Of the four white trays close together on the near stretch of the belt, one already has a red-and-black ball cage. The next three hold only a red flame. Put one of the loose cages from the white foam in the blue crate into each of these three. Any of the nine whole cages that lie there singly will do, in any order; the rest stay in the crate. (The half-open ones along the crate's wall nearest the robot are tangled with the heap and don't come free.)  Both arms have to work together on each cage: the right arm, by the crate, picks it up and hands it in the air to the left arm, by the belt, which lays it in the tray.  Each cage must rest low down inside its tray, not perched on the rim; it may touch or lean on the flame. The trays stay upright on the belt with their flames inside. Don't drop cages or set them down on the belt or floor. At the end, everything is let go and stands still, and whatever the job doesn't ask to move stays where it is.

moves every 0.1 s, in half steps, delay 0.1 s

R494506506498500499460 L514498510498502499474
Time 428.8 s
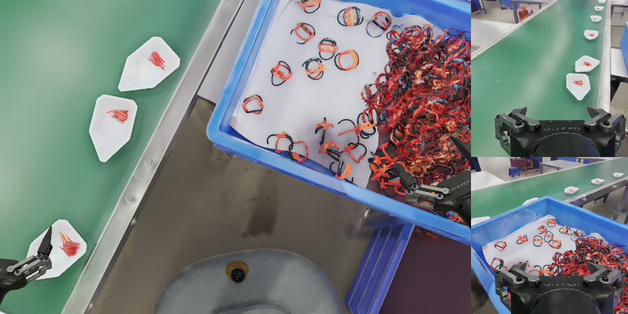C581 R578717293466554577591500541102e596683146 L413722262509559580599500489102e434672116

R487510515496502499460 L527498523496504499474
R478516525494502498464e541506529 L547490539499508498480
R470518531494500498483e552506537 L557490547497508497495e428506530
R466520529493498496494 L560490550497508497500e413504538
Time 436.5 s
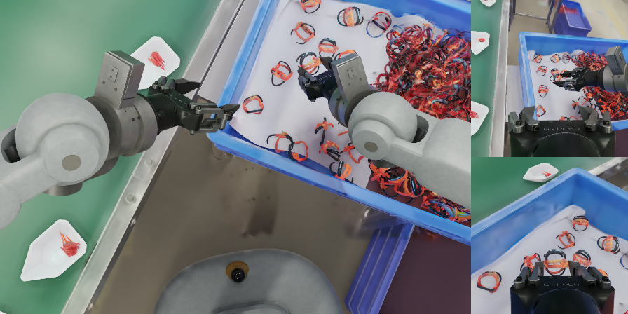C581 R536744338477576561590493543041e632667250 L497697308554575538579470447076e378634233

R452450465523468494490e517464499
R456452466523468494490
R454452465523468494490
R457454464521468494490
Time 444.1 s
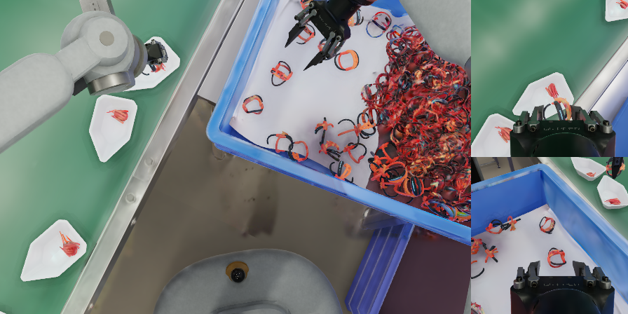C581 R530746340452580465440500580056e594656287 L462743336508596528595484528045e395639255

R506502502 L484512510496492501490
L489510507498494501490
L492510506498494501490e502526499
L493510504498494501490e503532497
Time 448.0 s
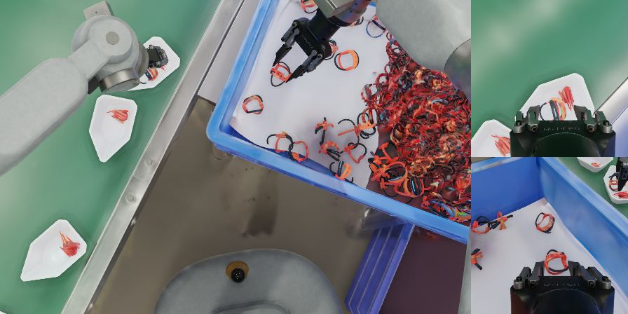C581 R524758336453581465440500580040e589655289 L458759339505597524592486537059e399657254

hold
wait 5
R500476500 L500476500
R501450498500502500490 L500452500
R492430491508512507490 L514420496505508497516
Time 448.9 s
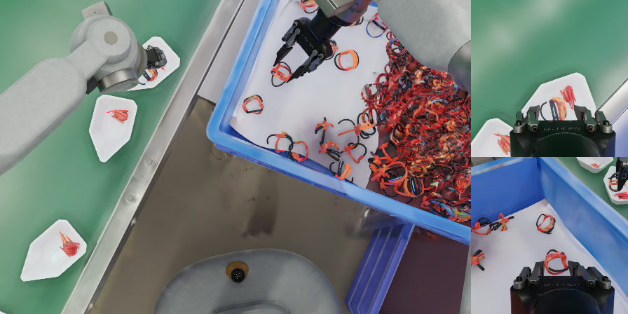C581 R524756336453581465441500581040e592653288 L457757338504597524592487537059e398656253

R483426480516522515490 L527408487509514497516
R486432464518524516490 L542412473512522493512e464486468
R481440459516522515490 L555420464515530492500e465492464
R477444458518520518490 L555432456515532492500
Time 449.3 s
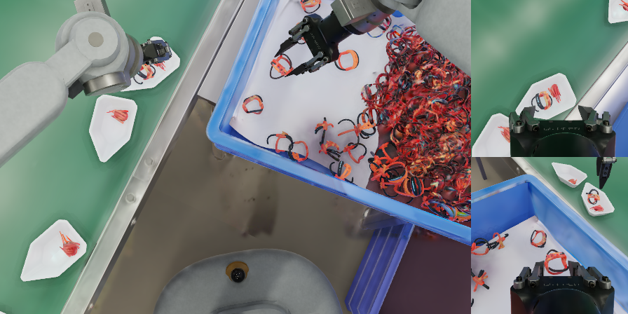C581 R522742334442580484456486589040e612644280 L462741335510595530595482526075e392651249

R479448460518522516490 L560436455515532492500
R479450460516524515490 L556432459515532492500
R472446460518524518490e563506429 L556432459515532492500
R472450460518524516490e557510429 L553432462515530492500
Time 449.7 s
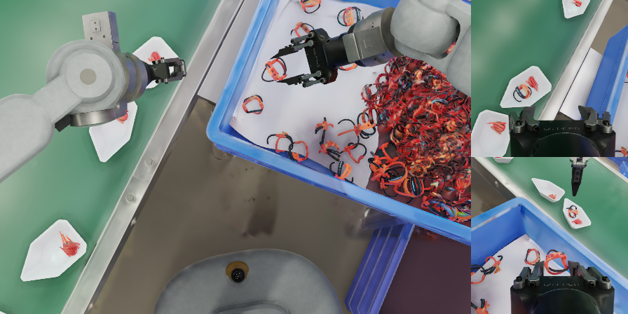C581 R519732329432573507475469592040e627641267 L472729327522591536597475503075e386649242

R470452455516522515490 L554432460515530492500
R463450455516522517490 L552432459517530491500
R463452457516524515490 L552432459517530491500e479464479
R460454454516524515490 L553434457515532492500e484460485
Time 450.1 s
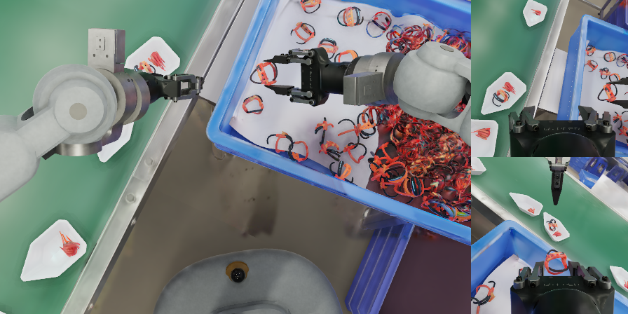C581 R513722325428563530497455589040e636642255 L482716320535585539593470480075e382646237

R456450453516522517490 L552434459516532494500
R458454454516522517490 L550438459514530494500
R457454456516524515490 L551436457515530492500
R464466460511518512490 L539446468512524493500e491464489
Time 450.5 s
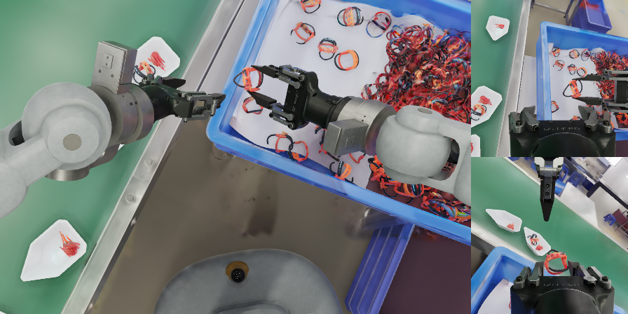C581 R507712319430549552519443580040e639644250 L492703312548579539585469457075e379640234

R465474462507510511490e493530504 L531460474510518495500e494456494
R483488480503504505490e496522499 L514478490507508498500
R490498486 L504494495
hold
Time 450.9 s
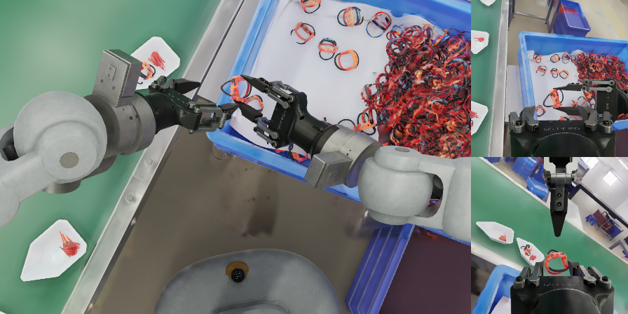C581 R502707314432543559528441576040e638648250 L496697308554575538579469447075e378635232

R497502497
R499504498
hold
hold
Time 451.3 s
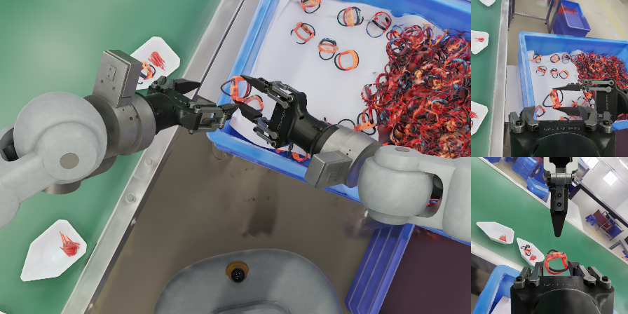C581 R502707314432543559528441576040e638648250 L496697308554575538579469447075e378635233

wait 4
L515524511
L527542521
L530550519
L517532513e517482528
L515526511e515472526
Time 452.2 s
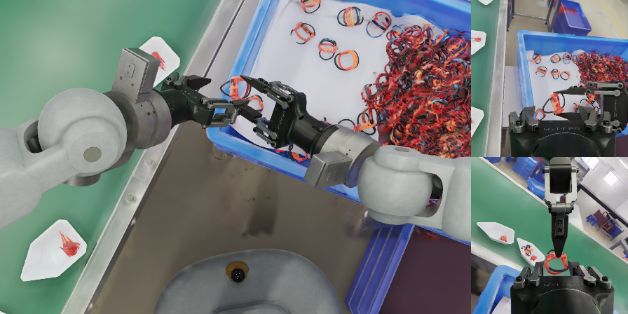C581 R502707314431543559528441576040e638648250 L501703311554575538579470447075e381637238

L513520512
L514522510
L512518510
L511516505e513478519
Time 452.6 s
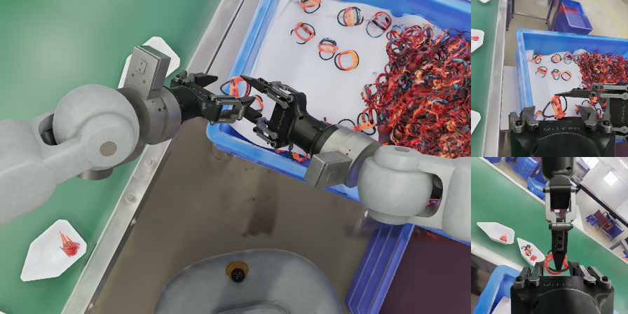C581 R502707314431543559528441576040e638648250 L503707314554575539579470447075e383634242

L509514505e513470519
L506510506
L507512504
L509510505
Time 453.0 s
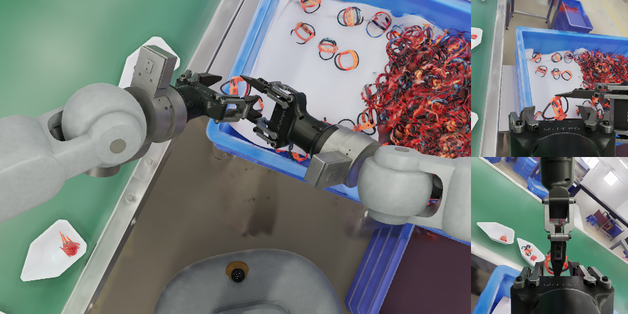C581 R502707314431543559528441576040e638648250 L505709315554575539579470447075e385631244

L510512503e512484514
L506508502498500499460e509482511
L502500501499500502460
L500500500500500500460
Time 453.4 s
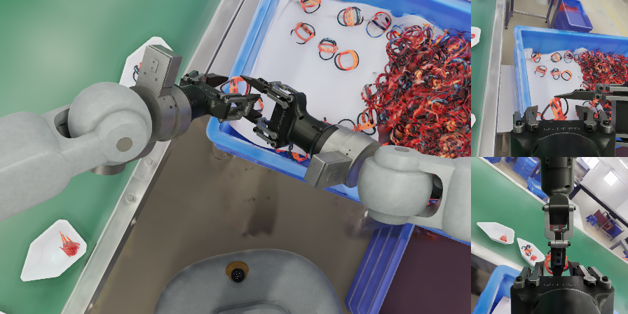C581 R502707314431543559528441576040e638648250 L506711315554575538579470447056e387629246

L505500497498502499460
L506500495498502499460
L506500495498502499460
L505500497500502500460
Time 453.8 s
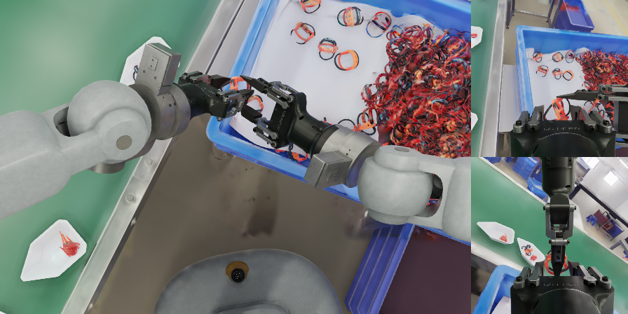C581 R502707314432543559528441576040e638648250 L505711316554575538580470447044e387629246

L505500497
L505500497
L505498497
L505498497
L503498497
L503498497
L505498497
L505498497
R498498499500500500520 L503498497
R498498499500500500520 L503498497
R498498499500500500518 L503498497
R500498500500502500506 L494502506
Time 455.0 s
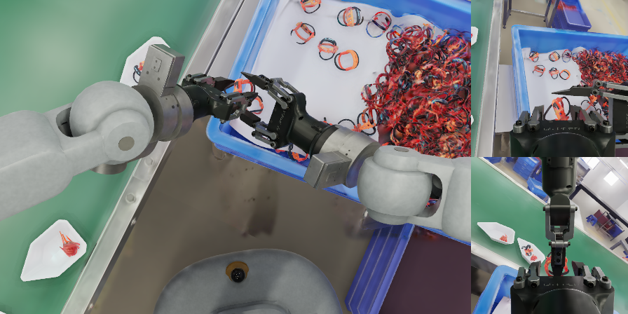C581 R502707314431543559528441576056e638648250 L507711314555575537578469446044e387629247

L492502506
L494502506
L494502505
R513494491 L493504502500496500490
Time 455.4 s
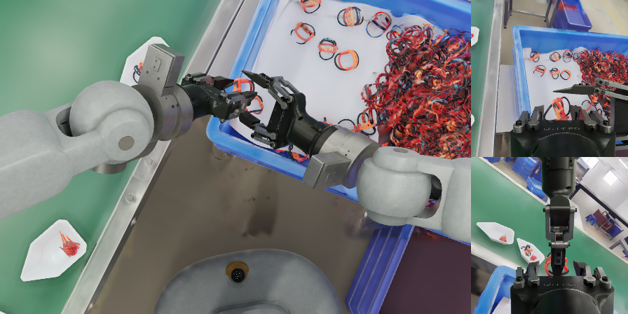C581 R502707314432543559528441576059e638648250 L506711315554575538579470446044e387629247

R524488482 L489506501498494499490
R543492484496508501494 L485510495496490501490
R552498488489516503494 L479514494494488500490
R551514503482524503495 L467524490491480502490e491494489
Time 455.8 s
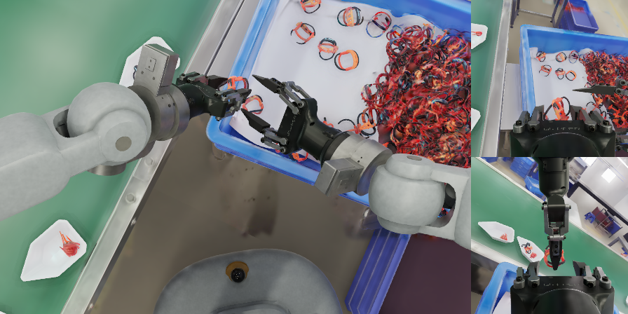C581 R507706311434544560531443576056e641646246 L504712316552576540582470451044e386629246

R546524520480530502500 L450532491489472503490e488498484
R537530528480530504500 L447532488489470503490
R533532529482530505500 L447530490487468500490
R534534531480530502500 L450534487487468502490
